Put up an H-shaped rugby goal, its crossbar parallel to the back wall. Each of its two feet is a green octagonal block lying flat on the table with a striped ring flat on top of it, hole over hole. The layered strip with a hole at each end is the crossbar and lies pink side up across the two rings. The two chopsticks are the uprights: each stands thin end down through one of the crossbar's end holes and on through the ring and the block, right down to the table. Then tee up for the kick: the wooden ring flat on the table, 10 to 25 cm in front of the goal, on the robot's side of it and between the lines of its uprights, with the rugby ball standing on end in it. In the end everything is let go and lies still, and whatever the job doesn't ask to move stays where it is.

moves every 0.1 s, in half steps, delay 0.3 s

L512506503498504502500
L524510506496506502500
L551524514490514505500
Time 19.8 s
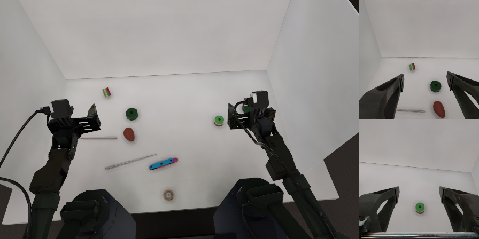C559 R551660368481541589402499479068 L417652360494530595600496508068

L551526514489514509500
L571530520487520515500
L596538528484526519500
L625546536480536522500
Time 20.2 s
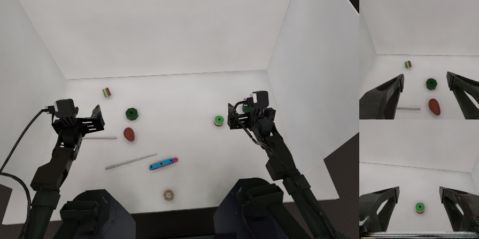C559 R551660368481541589402499479068 L421655361498534594600494504068

L637548539480542524500
L635550539482540521500
L633552539483538517500
L637552539483540515500
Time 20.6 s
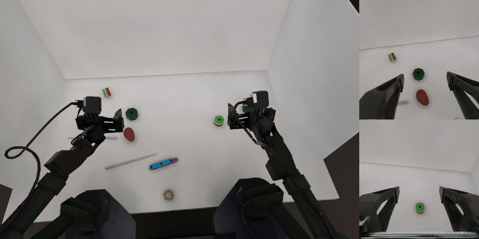C559 R551660368481541589402499479068 L439665365510547588599501488068

L639554539483542513500
L639552539483542511500
L637552537483542509500
L639552537483540507500
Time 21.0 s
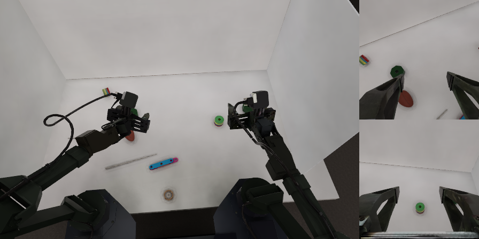C559 R551660368481541589402499479068 L462678371524561576593509464068

L639552537484538505500
L641550538484538503500
L641550538484540503500
L640550535484540503500
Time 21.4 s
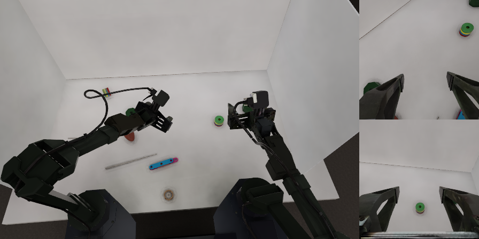C559 R551660368481541589402499479068 L485692377535572560578513439068

L640546535484542501500
L640546533486544503500
L638546533488544503500
L638544535490544501500
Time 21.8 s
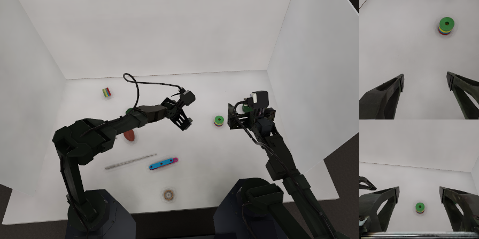C559 R551660368481541589402499479068 L505704382542580543561510422068

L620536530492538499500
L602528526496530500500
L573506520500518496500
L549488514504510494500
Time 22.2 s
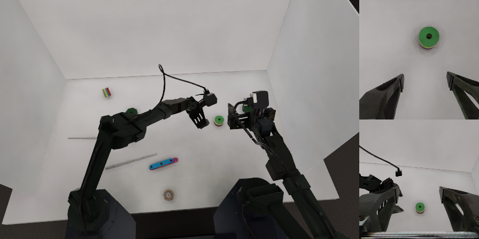C559 R551660368481541589402499479068 L529722388546587519535501406068

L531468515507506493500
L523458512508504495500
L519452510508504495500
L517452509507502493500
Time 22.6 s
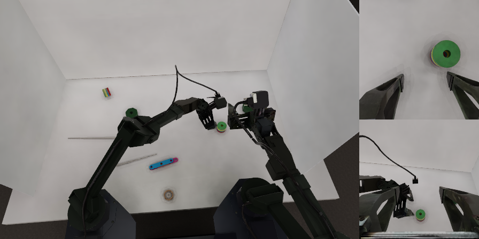C559 R551660368481541589402499479068 L538731389546588510526498404068

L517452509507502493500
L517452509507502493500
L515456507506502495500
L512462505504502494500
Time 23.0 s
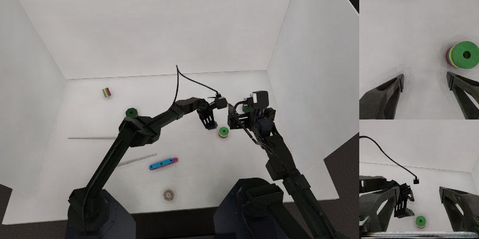C559 R551660368481541589402499479068 L539731390546588510525498403068

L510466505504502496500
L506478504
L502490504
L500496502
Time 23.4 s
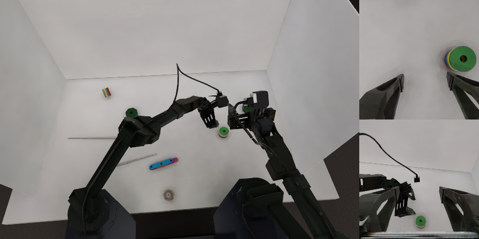C559 R551660368481541589402499479068 L540728390548587511525499403068

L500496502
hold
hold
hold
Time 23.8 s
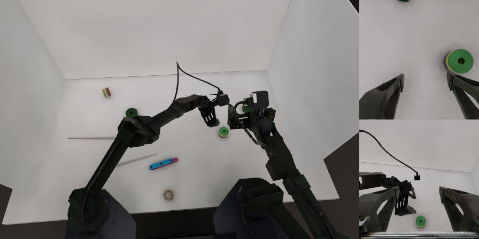C559 R551660368481541589402499479068 L541726391548587512524500403068

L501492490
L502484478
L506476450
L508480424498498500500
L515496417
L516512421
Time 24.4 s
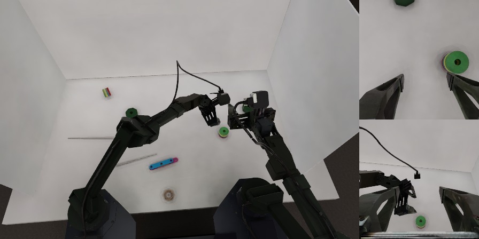C559 R551660368481541589402499479068 L541723390549586513524501403068

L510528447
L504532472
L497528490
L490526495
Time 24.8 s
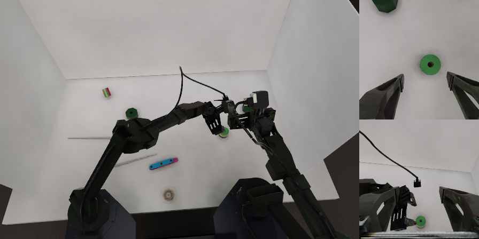C559 R551660368481541589402499479068 L546720377550586513524501403068

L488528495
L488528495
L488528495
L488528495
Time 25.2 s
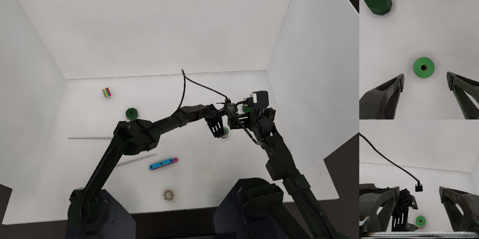C559 R551660368481541589402499479068 L547720375551585513524501403068

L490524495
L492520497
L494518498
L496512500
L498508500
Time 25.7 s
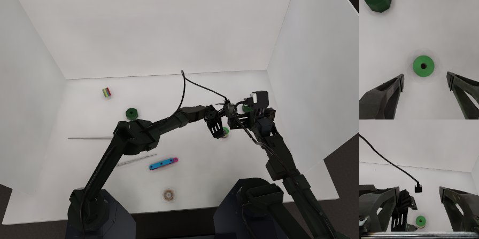C559 R551660368481541589402499479068 L546721374550586513524501403068

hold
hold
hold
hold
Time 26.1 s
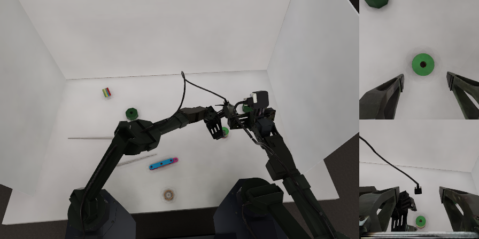C559 R551660368481541589402499479068 L546723374549586512524500403068

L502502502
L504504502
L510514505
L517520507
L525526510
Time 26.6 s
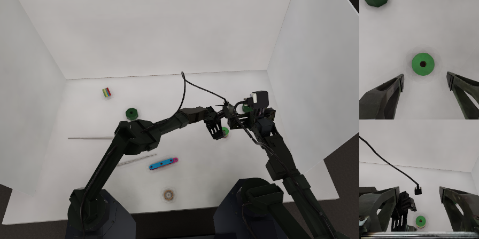C559 R551660368481541589402499479068 L546724374549587512524500403068

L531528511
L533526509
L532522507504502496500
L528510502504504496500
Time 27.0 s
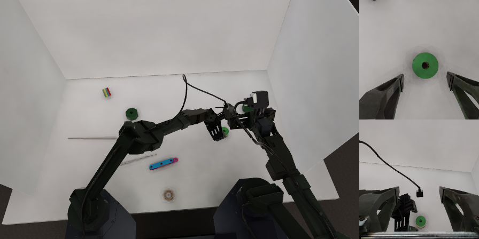C559 R551660368481541589402499479068 L547730375548587512525499403068

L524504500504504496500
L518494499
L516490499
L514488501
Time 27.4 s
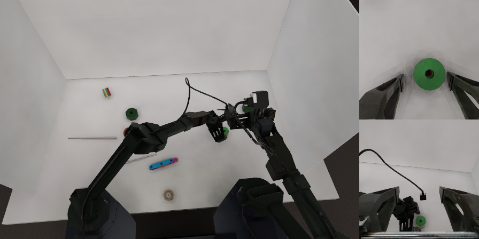C559 R551660368481541589402499479068 L549735376548587512525499403068

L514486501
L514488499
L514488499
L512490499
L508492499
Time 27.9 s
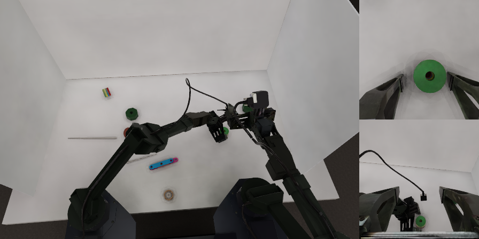C559 R551660368481541589402499479068 L550736377548587512525500403068

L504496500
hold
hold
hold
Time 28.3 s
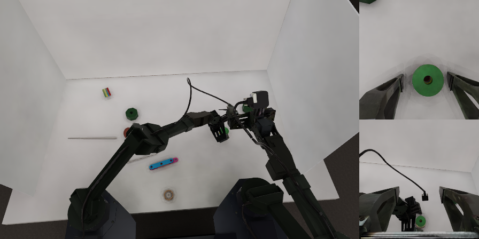C559 R551660368481541589402499479068 L552734376549586513524501403068

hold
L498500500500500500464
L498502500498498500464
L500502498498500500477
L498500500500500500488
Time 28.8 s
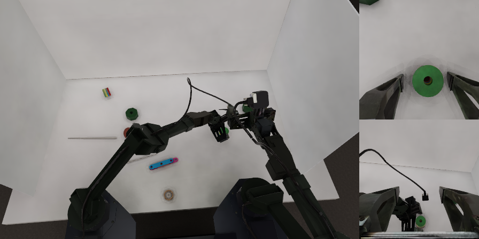C559 R551660368481541589402499479068 L552734376549586513524501403061

L498500500500500500488
L498500502500500500488
L500490500
L498482500
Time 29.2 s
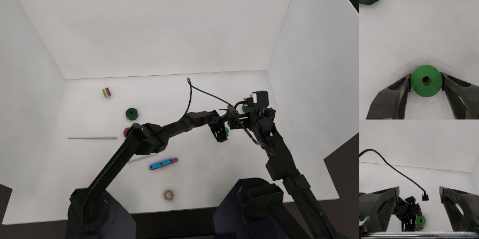C559 R551660368481541589402499479068 L552734376549586513524500403044

L494460502
L490436503500496500490
L463418511500490498490
L436414519500484498490
R507510509494502498500 L395432534500476498490
R515520517490504497500 L366448547500470496490
R533544539478508494500 L347462550500466496490
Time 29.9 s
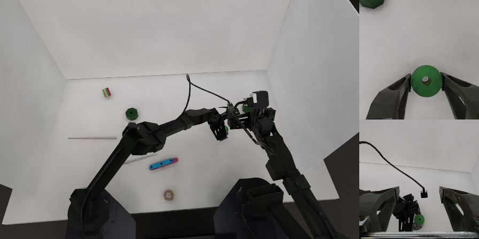C559 R551660368481541589402499479068 L549727375548587512525500403044

R547560558469512491500 L344468547502464498490
R564580577458518493500 L344474541502466498490
R569592586452518492500 L346476538500466498490
R571600590452516492500 L344480537500466498490
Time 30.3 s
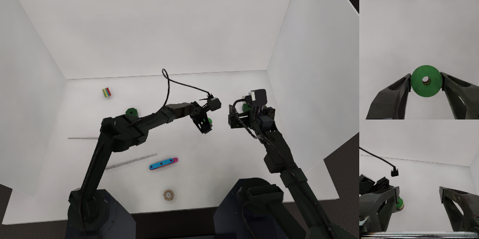C559 R555667371484551585402501481068 L527720382547586520541499409044

R571602588452516494500 L344484537500466500490
R571604588454514496500 L342488537500466500490
R571604588454514498500 L343492533498466500490
R569606586456512500500 L343494533498464500490
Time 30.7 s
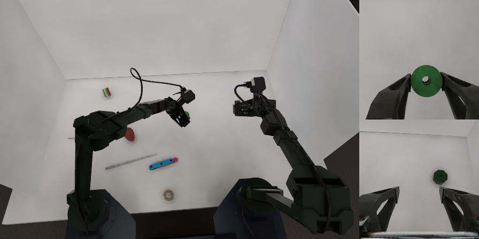C559 R567686385496575566400502491068 L502716389542586529557500418044

R565604584460512503500 L343496531500464500490
R554594571468510503500 L343500531500464500490
R543580562476508502500 L343502531500464502490
R526548546488504501500 L353508526498466502490
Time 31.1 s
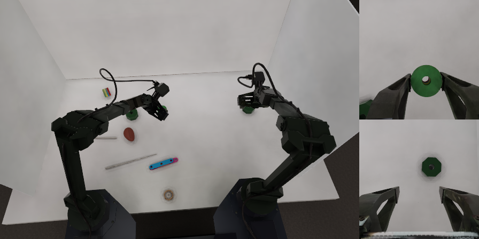C559 R579708399500592539400501498068 L475715396536586537573500431044

R515522533 L364514523498470502490
R508496525 L399528514498478500490
R506484521506500498500 L427542506498484500490
R505478518506500498500 L462558495494490500490
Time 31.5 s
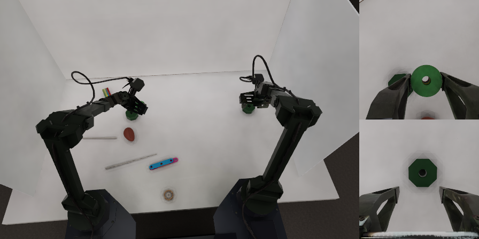C559 R585724406500597523400499502068 L450715402527586544585500448044

R505476516506500498500 L483562491494494500490
R503476514508502499500 L491552487494496500490
R503476514508502499500 L491542487494496500490
R503476514506500500500 L493532485494498502490
